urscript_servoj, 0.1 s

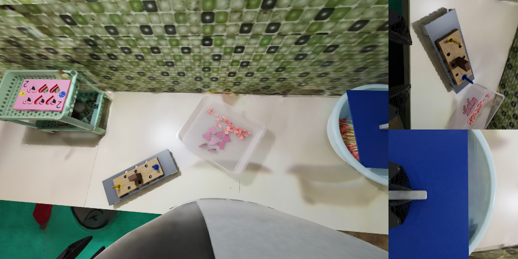R joints 20 -75 -13 -71 -7 -26 80, 307 -558 127, 3 35 -94, 100 -1 3, 14. L joints 109 14 23 -112 45 -32 -47, -80 343 139, 66 -38 -64, -16 -91 38, 60. Camera 144 44 607, 26 8 -96, 6 -100 -6
servoj([0.3453, -1.3133, -0.2182, -1.2475, -0.1248, -0.4606, 1.4031]) # right
rq_move(216) # right
servoj([1.9034, 0.2474, 0.4017, -1.9562, 0.7798, -0.5621, -0.8227]) # left
rq_move(90) # left

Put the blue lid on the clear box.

servoj([0.3398, -1.3141, -0.2124, -1.2458, -0.1248, -0.4627, 1.4031]) # right
rq_move(255) # right
rq_move(88) # left
